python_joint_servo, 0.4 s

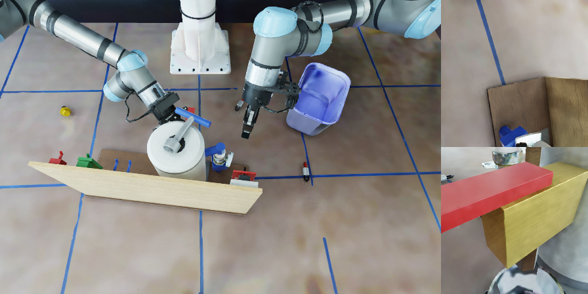R joints 18 -63 79 -21 71 33, 462 -54 47, 60 51 -62, 66 -75 0, 68. L joints -36 -123 -105 -100 -96 -140, 526 136 201, 40 -14 -91, 85 -30 42, 0. Camera 849 21 817, -42 6 -91, 5 100 4
right.servo_j([0.320, -1.093, 1.370, -0.368, 1.239, 0.569])
right.gripper.move(0.068)
left.servo_j([-0.631, -2.147, -1.834, -1.753, -1.678, -2.450])
left.gripper.move(0.000)

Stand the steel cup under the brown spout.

right.servo_j([0.337, -1.031, 1.279, -0.338, 1.255, 0.566])
right.gripper.move(0.028)
